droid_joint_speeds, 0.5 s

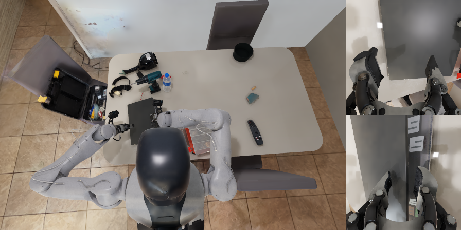R joints 23 -86 -43 -93 87 23 -12, 450 84 78, 41 42 -81, 11 -90 -42, 40. L joints 34 -7 -22 -122 -29 31 -32, 369 257 113, 36 -36 -86, 11 -90 42, 76. Camera 55 -39 1241, 32 -1 -95, -5 -100 -1

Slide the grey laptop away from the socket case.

[0.01, 0.09, 0.00, -0.41, 0.08, 0.02, -0.30, 0.67, -0.34, -0.57, 0.08, 0.22, 0.47, 0.62, -0.39, 0.17]
